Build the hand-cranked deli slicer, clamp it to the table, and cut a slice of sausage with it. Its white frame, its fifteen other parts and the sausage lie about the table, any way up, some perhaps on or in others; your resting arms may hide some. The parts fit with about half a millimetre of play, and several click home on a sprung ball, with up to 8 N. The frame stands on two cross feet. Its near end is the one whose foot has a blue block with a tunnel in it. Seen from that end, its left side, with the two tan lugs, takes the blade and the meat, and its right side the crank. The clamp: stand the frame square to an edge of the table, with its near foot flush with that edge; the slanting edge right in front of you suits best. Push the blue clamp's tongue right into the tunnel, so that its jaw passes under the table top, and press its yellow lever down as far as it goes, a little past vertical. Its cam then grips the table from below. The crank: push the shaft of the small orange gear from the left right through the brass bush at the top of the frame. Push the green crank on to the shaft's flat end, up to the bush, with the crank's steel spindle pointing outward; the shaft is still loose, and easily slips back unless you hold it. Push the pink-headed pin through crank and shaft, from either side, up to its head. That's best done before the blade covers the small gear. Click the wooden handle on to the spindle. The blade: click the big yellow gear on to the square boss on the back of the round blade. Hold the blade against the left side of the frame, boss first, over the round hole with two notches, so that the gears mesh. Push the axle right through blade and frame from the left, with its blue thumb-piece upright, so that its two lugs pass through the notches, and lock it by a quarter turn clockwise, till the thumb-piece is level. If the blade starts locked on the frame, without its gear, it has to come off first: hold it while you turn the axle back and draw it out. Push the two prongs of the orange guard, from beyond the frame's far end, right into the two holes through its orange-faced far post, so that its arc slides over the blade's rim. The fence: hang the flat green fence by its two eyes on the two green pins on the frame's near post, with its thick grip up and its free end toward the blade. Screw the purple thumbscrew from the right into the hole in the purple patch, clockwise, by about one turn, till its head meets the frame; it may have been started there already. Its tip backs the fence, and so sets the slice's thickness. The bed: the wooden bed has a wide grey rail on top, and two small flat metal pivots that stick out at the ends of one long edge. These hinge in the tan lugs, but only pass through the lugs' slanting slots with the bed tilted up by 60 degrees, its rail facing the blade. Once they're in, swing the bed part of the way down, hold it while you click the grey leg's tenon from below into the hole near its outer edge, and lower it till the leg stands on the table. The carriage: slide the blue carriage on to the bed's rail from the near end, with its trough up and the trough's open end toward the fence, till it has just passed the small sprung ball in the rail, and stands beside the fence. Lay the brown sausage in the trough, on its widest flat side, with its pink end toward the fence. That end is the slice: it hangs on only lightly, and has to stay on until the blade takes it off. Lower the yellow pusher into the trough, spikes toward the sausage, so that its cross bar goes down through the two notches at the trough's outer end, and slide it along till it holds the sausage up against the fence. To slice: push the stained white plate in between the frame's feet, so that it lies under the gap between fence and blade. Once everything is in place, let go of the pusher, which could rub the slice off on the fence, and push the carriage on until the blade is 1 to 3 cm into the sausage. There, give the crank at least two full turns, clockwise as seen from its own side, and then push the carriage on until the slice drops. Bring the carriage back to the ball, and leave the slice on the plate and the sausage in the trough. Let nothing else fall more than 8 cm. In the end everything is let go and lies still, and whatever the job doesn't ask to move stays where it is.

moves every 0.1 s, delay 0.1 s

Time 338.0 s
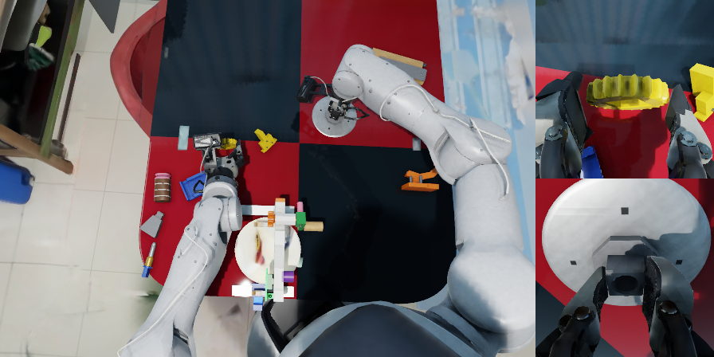C577 R553742357499600500539500592029e600655298 L469725326497550587598484513064e452665200

L484497481499487485490
L482497481499486485490e494516476
L483497481499486485490e497516476
L482498479499486485490
L482497480499486486490
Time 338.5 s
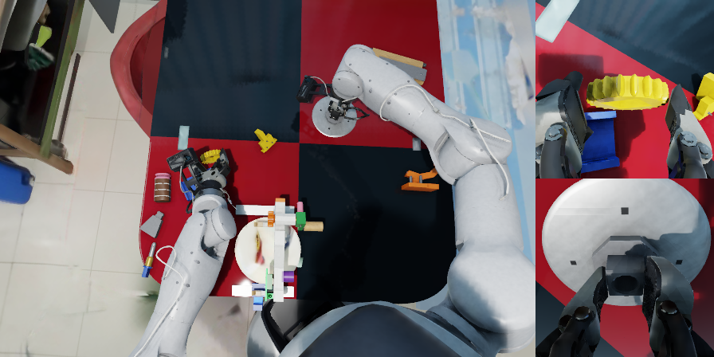C577 R553742357499600500539500592029e600655298 L460724316489554584584460537064e448671189

L482496481499486486490
L483496481500487485490
L481497480500486485490
L480498480499486486490
L482496481499486486490
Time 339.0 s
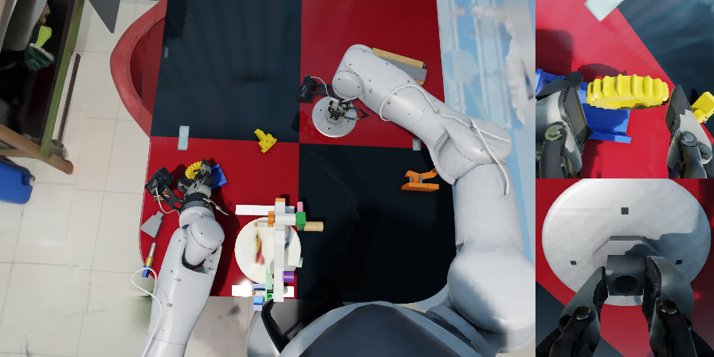C577 R553742357499600500539500592029e600655298 L452723307483558579562444555064e448676180

R497485498 L484496483499488487490e508512484
R495471496501499500490 L486497486500490489490e509511486
R492463499 L488498487500490490490
R484473492504496502490 L489498487500491490490
R475484484507494503490 L488498487500491490490
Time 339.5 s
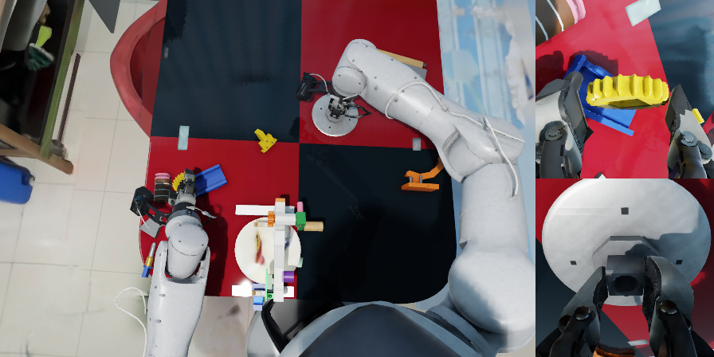C577 R550732354499600502538499593029e604652298 L444721299480564574536434566064e451680173

R472490478507493503490 L486498487499490491490
R474493477506492503490 L487498487499490491490
R473495477506492503490 L489497488500491490490
R473496476505493503490 L488497487500491490490
R472496475505493502490 L487497487500490490490
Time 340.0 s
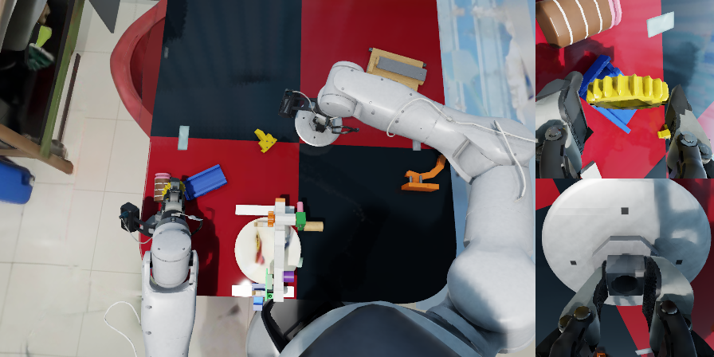C577 R536728343492599512526490596029e608652297 L437721292479569570513431572064e453683169

R472496476505493502490 L488497488500490490490
R469497475504492503490 L488498488500491491490
R469498475503493502490 L488497487500491491490
R469498475502494502490 L486497486499491492490
R468498475502493502490 L486496488499491492490
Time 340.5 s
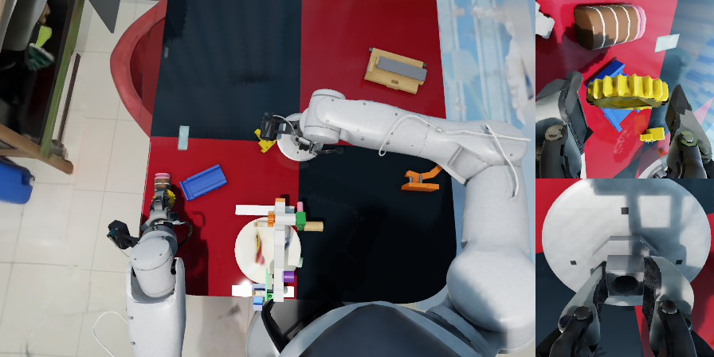C577 R522727331487598518516484597029e605654297 L431720285480573565488432572064e452683166

R480498486502495501490 L492497493500495495490
R479498485501496501490 L491497493500495495490
R475497483502496502490 L489497490500492492490e493495494
R467496476502493503490 L485497487500490492490
R468497476501493502490 L485496487500491492490
